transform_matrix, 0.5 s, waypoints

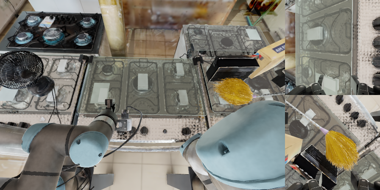R 403 -526 357, 28 10 -95, -69 71 -14, 59. L 294 125 181, 63 0 -77, -77 0 -63, 55. Camera 55 10 763, 48 -2 -88, 0 -100 2
right matrix: -0.661 -0.695 0.285 0.403 -0.701 0.707 0.097 -0.526 -0.268 -0.136 -0.954 0.357; gripper: 0.059
left matrix: -0.002 -0.774 0.633 0.294 -1.000 0.004 0.002 0.125 -0.004 -0.633 -0.774 0.181; gripper: 0.055

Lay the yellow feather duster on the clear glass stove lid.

right matrix: -0.002 -0.999 0.037 0.433 -1.000 0.003 0.029 -0.646 -0.029 -0.037 -0.999 0.207; gripper: 0.041
left matrix: -0.003 -0.810 0.586 0.284 -1.000 0.004 0.001 0.159 -0.003 -0.586 -0.810 0.239; gripper: 0.059
